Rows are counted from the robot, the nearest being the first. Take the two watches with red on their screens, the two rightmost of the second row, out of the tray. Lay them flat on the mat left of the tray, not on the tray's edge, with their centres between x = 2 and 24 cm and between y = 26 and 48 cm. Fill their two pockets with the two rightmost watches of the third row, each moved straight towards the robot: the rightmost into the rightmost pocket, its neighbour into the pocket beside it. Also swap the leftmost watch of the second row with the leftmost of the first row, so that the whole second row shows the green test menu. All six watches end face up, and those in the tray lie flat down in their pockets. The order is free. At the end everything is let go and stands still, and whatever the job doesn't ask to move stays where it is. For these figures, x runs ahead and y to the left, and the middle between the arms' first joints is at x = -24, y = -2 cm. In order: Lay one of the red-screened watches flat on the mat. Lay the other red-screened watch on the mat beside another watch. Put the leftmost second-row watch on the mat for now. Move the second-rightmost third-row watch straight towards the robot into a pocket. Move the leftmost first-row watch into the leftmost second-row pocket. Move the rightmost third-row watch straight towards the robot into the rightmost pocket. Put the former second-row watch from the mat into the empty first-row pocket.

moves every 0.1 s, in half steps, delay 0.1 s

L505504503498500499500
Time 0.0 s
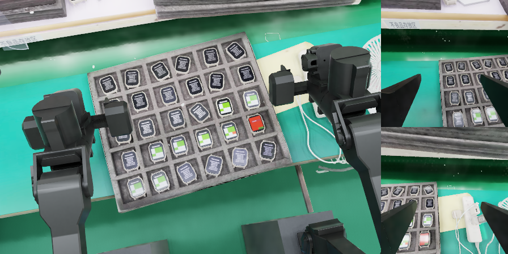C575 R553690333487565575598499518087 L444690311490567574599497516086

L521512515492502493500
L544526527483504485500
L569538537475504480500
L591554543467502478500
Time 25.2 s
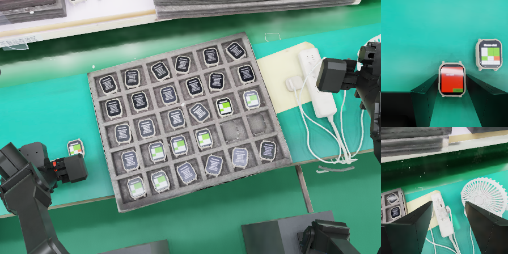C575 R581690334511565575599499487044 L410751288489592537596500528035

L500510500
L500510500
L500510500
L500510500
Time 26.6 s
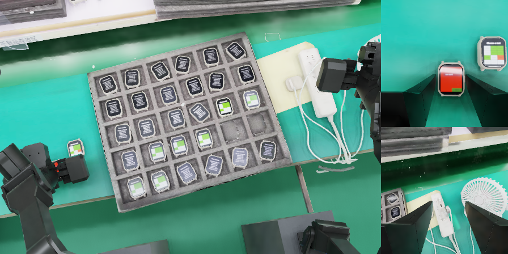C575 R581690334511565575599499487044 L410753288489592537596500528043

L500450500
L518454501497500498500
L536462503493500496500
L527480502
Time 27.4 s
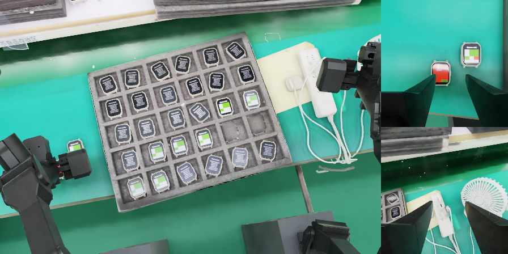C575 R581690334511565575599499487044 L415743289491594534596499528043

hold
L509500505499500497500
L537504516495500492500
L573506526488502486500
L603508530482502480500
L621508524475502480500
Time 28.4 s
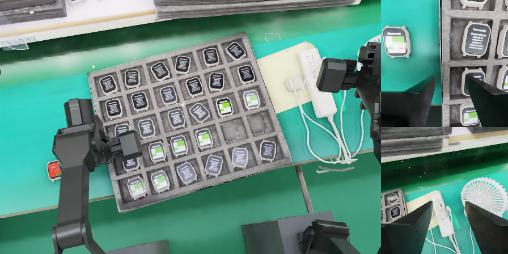C575 R581690334511565575599499487044 L449744295507599510596490527043

L553500490486500501500
L519500495495498501500
hold
hold
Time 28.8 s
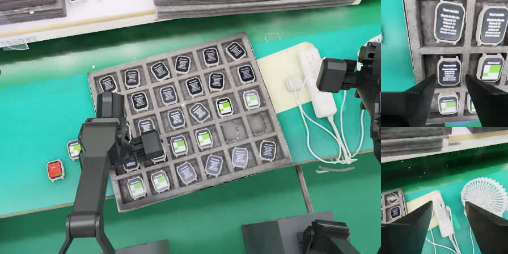C575 R581690334511565575599499487044 L459744293507600502596493527043

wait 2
R492506505496500502500
R470524515488494504500
R438548528474486508500
R408570536463480510500
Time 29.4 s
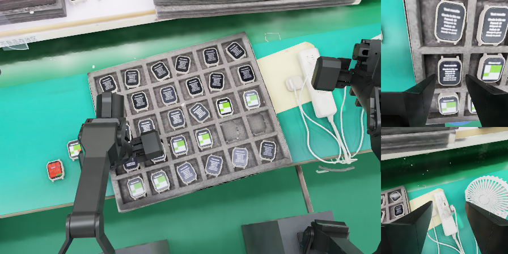C575 R579691335508567573599500489044 L458744293507600502596493527043

R383588532454476510500
R361602521449474507500
R349610502445474502500
R348614485444476496500
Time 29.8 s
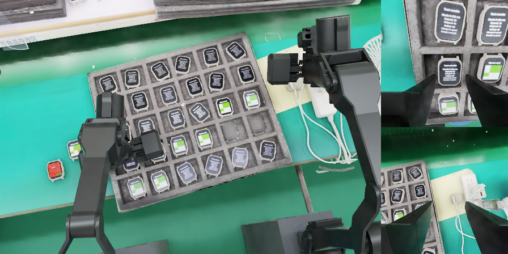C575 R553711340493589546600504506044 L458744293507600502596493527043

R356612467447478491500
R373602455452480487500
R395586450459482487500
R424564456470486489500
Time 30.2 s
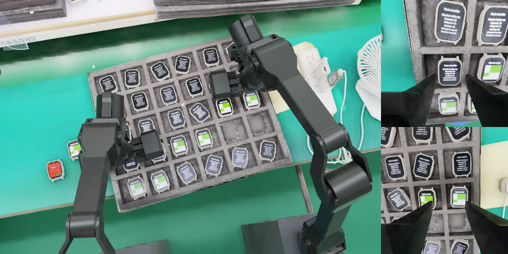C575 R526733333496599511598502520044 L458744293507600502596493527043

R457538471484492492500
R483516490495496497500
R497504501
hold
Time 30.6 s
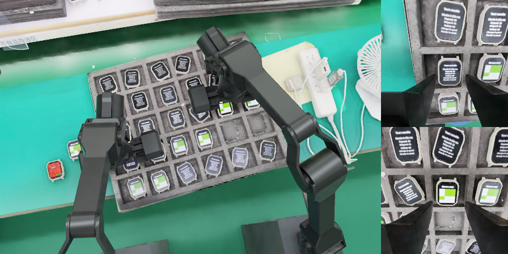C575 R518740328500600499597500525044 L458744293507600502596493527043

hold
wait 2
R500504500 L499504502
R500508500 L499508502
R500512500 L499514502
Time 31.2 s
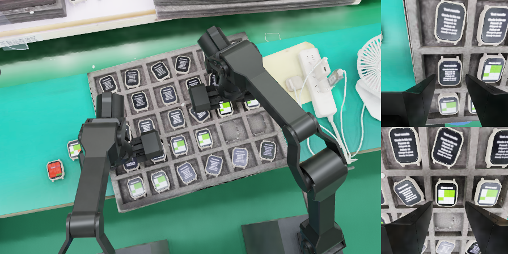C575 R518740328500600500597500524044 L458744293507600502596493527043

R500516500 L499518502501502498500
R499514502 L500518500
R500512500 L500516500
R500508500 L500508500
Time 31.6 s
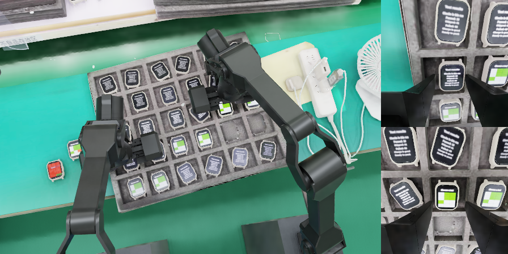C575 R518742328500600500597500525044 L458748293507600502596492526043

hold
R500506500498502499500 L494504499
R500510500 L488504497
R500512500 L486504496
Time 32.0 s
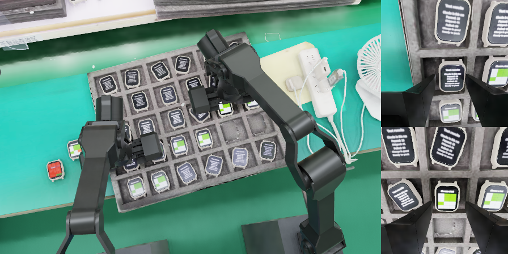C575 R518744328500600499597500524044 L458748293508600503596491526044

R500512500 L489504495
R500510500 L486504496
R500510500 L486502496
R500508500 L489502495
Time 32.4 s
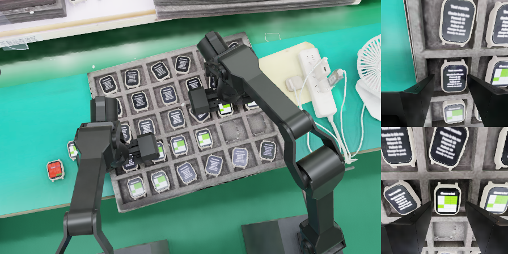C575 R518746328500600499597500524044 L456748293509600503596490526046

R500508500 L493498496
R501508498 L497496498
R500506500 L498496499
R500504500 L502498501500498504500
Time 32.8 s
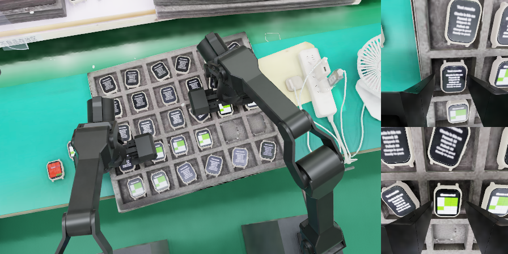C575 R518747328500600499597500524044 L455748292508600503596491526045

R500506500 L506498501499498506500
R500508500 L507496504498500508500
R500508500 L503500502498500508500
R500508500 L502506501498500508500
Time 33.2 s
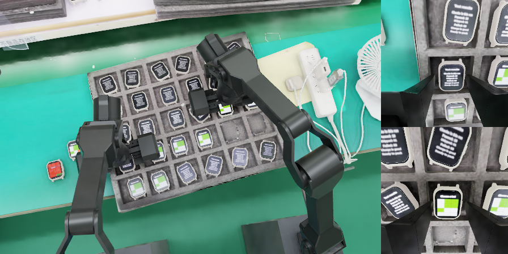C575 R518748328500600499597500524044 L456748292504600501596496526045

R500506500 L500508500499498506500
R501506498 L500506500
R500506500 L500506500
R501504498 L500504500
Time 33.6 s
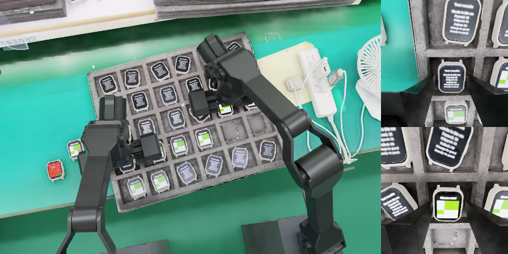C575 R518749328500600499597500524044 L456749292500600500596499527045

hold
hold
hold
hold
R500502500500500500484 L499500502500500500483
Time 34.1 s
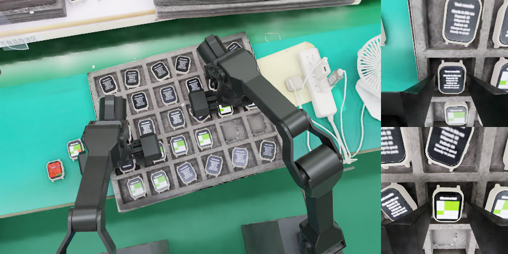C575 R518749328500600499597500524044 L456749292500600501596499527045

R500500500500500500484 L499500502500500500483
R500500500500500500491 L500502500500500500491
R500500500500500500493 L500500500500500500493
R500500500500500500493 L500500500500500500493
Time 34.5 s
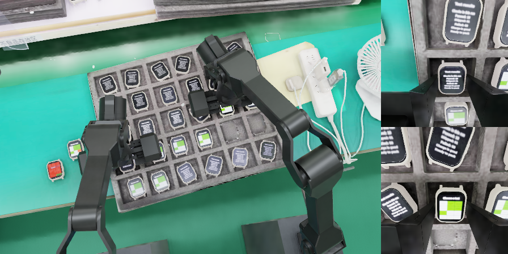C575 R518749328500600499597500524036 L456749292500600500596500527036

R500500500500500500493 L500500500500500500493
R500490500 L500490500
R500484500 L500482500
R500474500 L500472500
R499468502 L500468500
R504464486 L478464494
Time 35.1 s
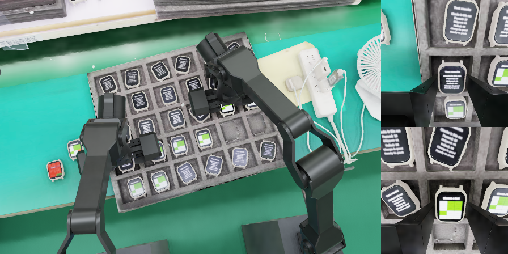C575 R518746328500600499597500524036 L456745292500600500596500527036

R509462470500498500490 L457464486
R514456457500496500490 L439458482
R516452451498494499490 L431452479
R513458456500494500504 L440456480502498501490
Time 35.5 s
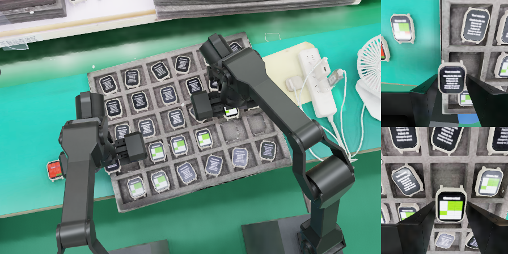C575 R520738322500600499597500525035 L447738290500600500596500527036

R509468466 L453466485
R505484484 L476482493
R503494495 L492494498500500500504
hold
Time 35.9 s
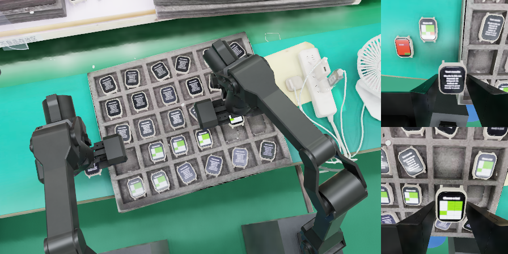C575 R522732317500600499596500528035 L439732287500600501596499528035

hold
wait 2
R499506497500500500490 L498508499
R500514496 L494518499
R501520494500500500504 L490526497
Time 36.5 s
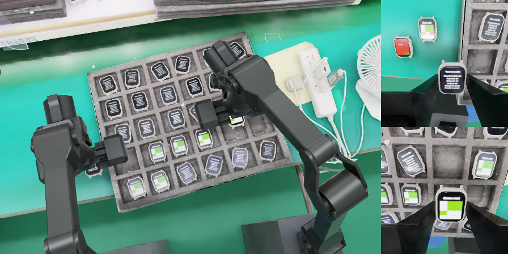C575 R522733316500600499596500528035 L439733287500600501596499528035

R502520492 L490528497
R500512496 L495518497
R500514496500500500490 L494518499
R501518494 L492524498
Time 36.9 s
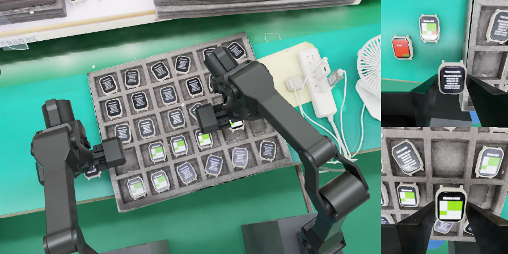C575 R522736315500600499596500528035 L437737287500600501596499528035

R501514494 L494520499
R501512494500500500504 L495520497
R500514496 L494522499498500499490
R500514496 L495518497
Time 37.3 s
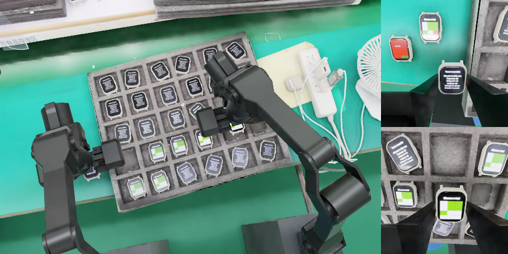C575 R523739314500600499596500528035 L436741287500600501596499528035

R500512496 L495518497500500500504
R502514497500500500490 L494520499
R500516496 L494520499
R502512497500500500504 L495518497498502499490
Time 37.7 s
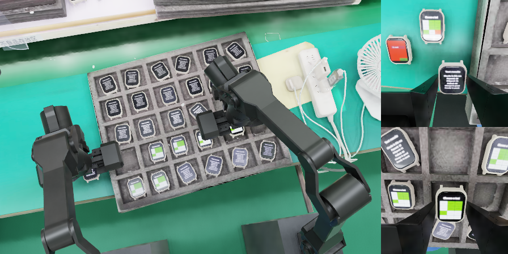C575 R523742313500600499596500528035 L434745286500600501596499529035

R499512497 L495516497
R499512497 L495516497500500500504
R501510498500500500490 L497514498
R500506500 L498510499
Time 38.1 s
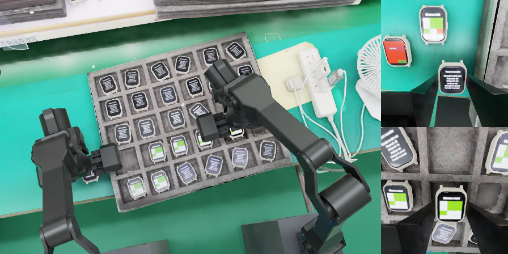C575 R523744313500600499596500528035 L433747286501600500596499528035

R500506500 L498508499500500500490
R500508500500500500504 L498510499
R500510500 L498512499
R500508500 L498510499498500499504
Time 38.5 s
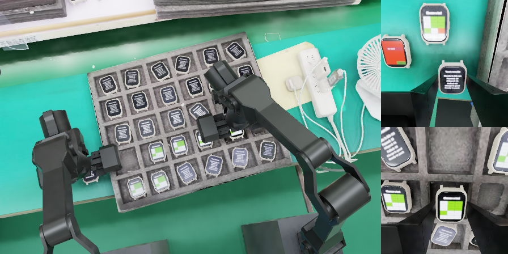C575 R523746312500600499596500528035 L433750286500600501596499528035

R500506500 L498510499
R500508500500500500490 L498508499
R500506500 L498508499
R500506500500500500504 L501508498500500500490
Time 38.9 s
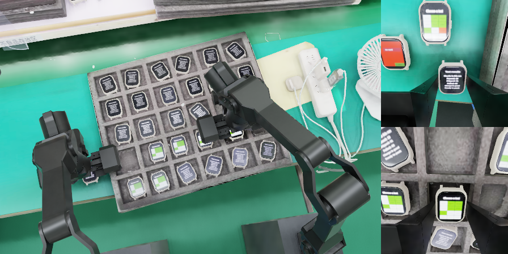C575 R523747312500600499596500528035 L432751286501600500596499528035

R500506500 L501510498
R500508500 L500510500500500500504
R500508500500500500490 L498510499
R500508500 L501510498
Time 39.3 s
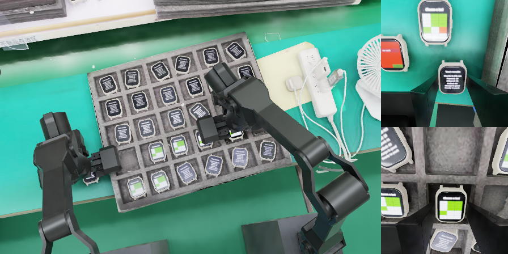C575 R523748312500600499596500528035 L432753286501600501596499528035

R500508500 L501510498498500499490
R500504500498500499504 L501508498
L500504500500502500504
hold
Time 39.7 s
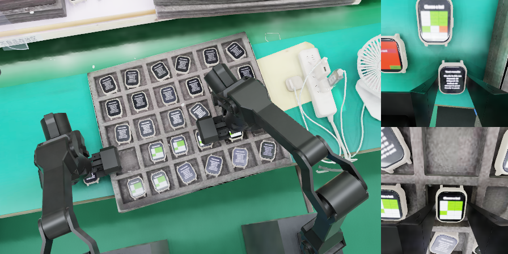C575 R523749312501600499596500528035 L432754285501600500596499528035

hold
R500500500500500500490 L501502498500500500490
R500500500500500500514 L501502498500500500514
R500500500500500500511 L501502498500500500511
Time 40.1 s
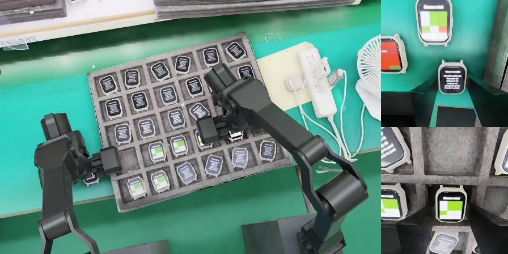C575 R523749312501600499596500528037 L432754285501600501596499528036

R500490500500500500507 L501492498497500501507
R500480500 L501480498
R500460500 L500460500
R501446498 L500446500
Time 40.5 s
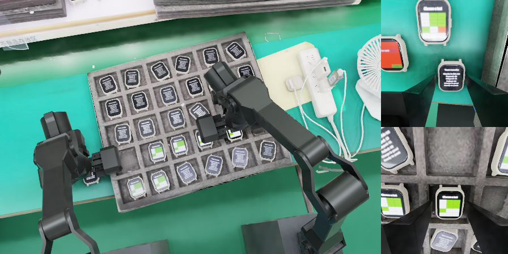C575 R523747313500600499596500528045 L433752285501600500596499527043

R508448514502502501500 L519448495503498499500
R517458526502504501500 L539460489502496497500
R525458541502506501500 L558460481501496494500
R528454543500506500500 L567454478502496492500
